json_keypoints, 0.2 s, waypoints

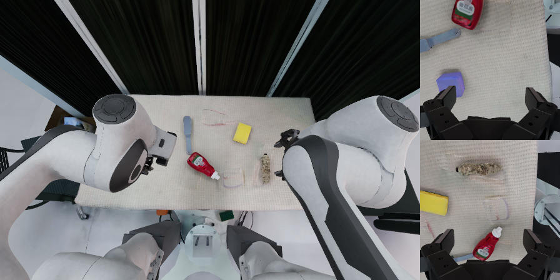R 351 -228 308, 2 18 -98, -100 4 -2, 85. L 345 183 265, 2 7 -100, -98 19 0, 85. Camera 189 -12 856, 36 1 -93, 7 -100 1
{"right": {"points": [348.1, -249.6, 426.4, 403.5, -229.8, 309.4, 298.6, -225.6, 307.6]}, "left": {"points": [342.5, 174.9, 384.8, 293.1, 193.2, 264.9, 396.2, 173.6, 265.4]}}

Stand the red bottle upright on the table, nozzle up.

{"right": {"points": [359.2, -247.7, 416.1, 415.2, -220.0, 301.0, 310.4, -213.8, 299.3]}, "left": {"points": [346.1, 144.6, 360.4, 298.6, 169.1, 240.9, 400.3, 143.4, 241.2]}}
